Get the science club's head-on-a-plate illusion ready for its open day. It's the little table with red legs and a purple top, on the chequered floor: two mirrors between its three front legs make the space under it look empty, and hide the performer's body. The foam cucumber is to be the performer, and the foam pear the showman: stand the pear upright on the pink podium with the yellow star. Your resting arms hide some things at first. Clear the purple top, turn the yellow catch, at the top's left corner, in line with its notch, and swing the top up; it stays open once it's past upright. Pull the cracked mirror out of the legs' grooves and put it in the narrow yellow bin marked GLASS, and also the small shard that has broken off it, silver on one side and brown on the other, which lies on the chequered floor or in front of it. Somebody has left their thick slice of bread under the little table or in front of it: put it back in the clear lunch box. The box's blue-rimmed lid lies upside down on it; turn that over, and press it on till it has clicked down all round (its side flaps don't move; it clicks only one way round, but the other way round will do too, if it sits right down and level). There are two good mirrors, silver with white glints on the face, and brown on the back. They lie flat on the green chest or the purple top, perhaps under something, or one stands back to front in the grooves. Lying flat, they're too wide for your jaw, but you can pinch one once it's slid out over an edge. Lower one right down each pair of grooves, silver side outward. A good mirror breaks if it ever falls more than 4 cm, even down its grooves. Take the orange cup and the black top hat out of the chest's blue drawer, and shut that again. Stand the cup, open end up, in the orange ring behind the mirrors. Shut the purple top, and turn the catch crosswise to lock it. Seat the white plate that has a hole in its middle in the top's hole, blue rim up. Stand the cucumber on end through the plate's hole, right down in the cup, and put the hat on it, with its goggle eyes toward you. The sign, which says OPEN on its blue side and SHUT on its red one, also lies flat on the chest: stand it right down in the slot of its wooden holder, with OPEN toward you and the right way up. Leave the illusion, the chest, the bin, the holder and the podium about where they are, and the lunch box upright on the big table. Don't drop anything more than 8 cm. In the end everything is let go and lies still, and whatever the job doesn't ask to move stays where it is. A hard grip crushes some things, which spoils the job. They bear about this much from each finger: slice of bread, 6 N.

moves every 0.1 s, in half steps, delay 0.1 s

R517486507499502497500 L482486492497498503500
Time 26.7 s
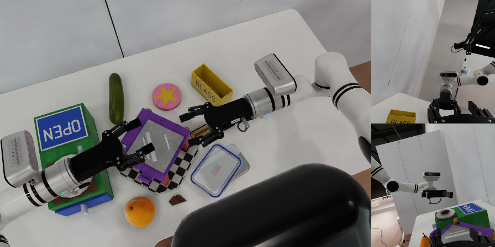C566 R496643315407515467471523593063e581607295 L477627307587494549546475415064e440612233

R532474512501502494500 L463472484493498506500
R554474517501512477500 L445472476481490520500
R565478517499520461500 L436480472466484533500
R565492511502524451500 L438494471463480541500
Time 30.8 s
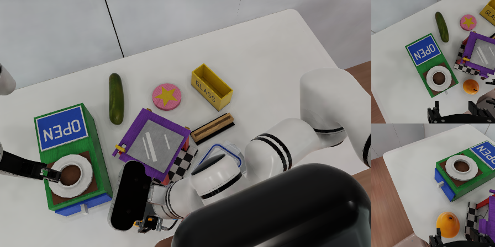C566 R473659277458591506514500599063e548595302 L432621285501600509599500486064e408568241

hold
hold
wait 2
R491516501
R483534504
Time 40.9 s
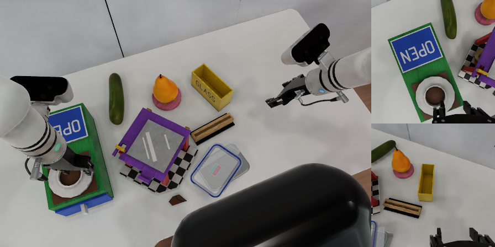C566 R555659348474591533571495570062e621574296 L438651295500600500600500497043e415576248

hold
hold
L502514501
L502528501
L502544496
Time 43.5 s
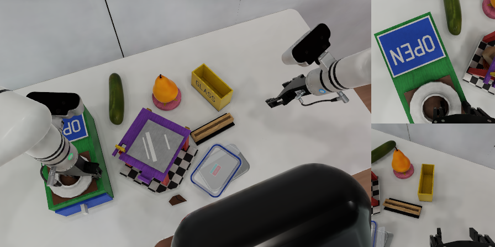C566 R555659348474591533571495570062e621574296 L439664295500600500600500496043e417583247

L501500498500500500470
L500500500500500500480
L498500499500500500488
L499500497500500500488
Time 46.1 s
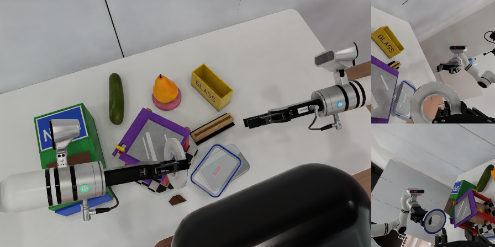C566 R528633316404512476500589545042e609597290 L497626293592528528537413468026e429608219

R491494492498498506500 L593450547515504450490
R497498497 L576458535510504461490
L559466525509504469490
L531480513505502483490
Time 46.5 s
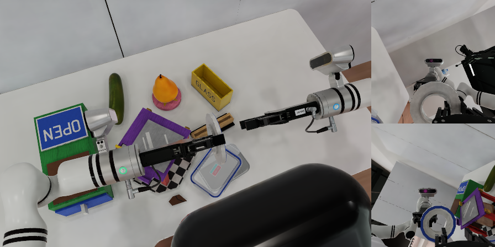C566 R526632314404508475496590543042e607599290 L513618302596497527509410458026e441614228

L514490502501502494490e499498508
L503496499e488496502
hold
hold
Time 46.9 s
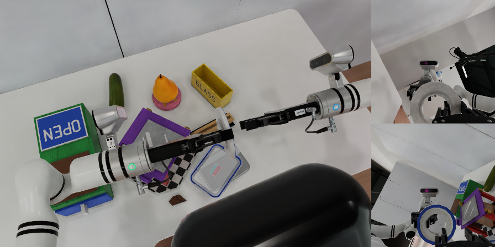C566 R526632314404507475496590543042e607599290 L515616303596492526504410457026e443614230

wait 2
R478502495
R459504489499500497500
R450506485
R450508485
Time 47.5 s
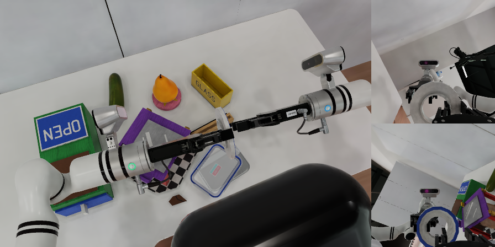C566 R521632313404508474496590543042e606600289 L516616303596492526504410457026e443614230

R460508487
R469506491
R486504496500500500460
R496502498500498500460
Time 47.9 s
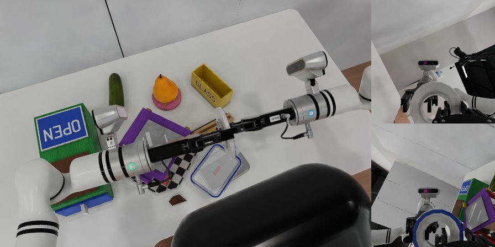C566 R513633311404508475496590543036e605603287 L516616303596492526504410457026e443614230

R500504500500498500470
R498502499500500500474
R498502499500500500474
R501500498499500497474
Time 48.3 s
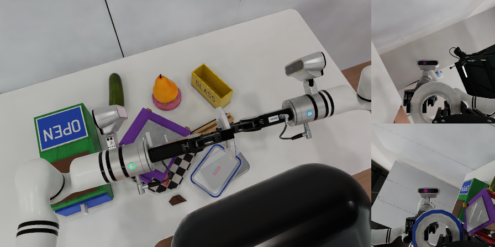C566 R513633311404507474495590543026e605603287 L516616303596492526504410457026e443614230

hold
hold
hold
hold
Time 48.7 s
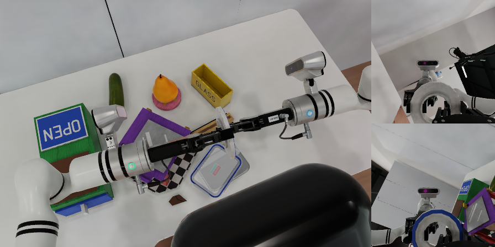C566 R513633311404508475496590542026e605603287 L515616303596492526504410457026e443614230

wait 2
L500502500500500500518
L500500500500500500518
L500498500498500499514
L498498499e483492499
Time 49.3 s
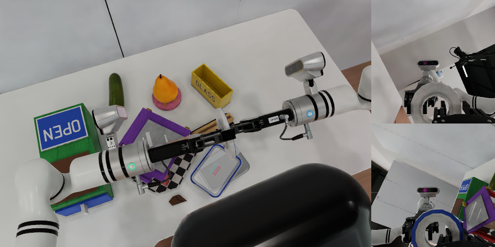C566 R513633310404508474497591542026e605603287 L516616303596492526504410457041e442614230

L476500494e471488496
L452500490
L445502487
L445502485
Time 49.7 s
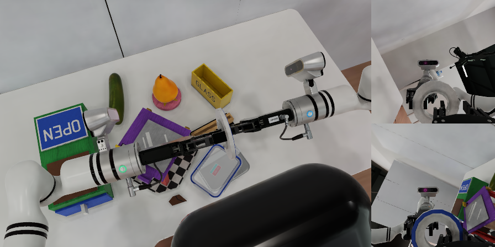C566 R513633310404508474497591542026e605602287 L511617302596492526504410457042e438612229

R511512509504498491490 L449506482499500502500
R522526516508498482490 L453506478498500504500
R538546529515496465490 L440514461498498510500
R550558535518494453490 L429520448498498514500
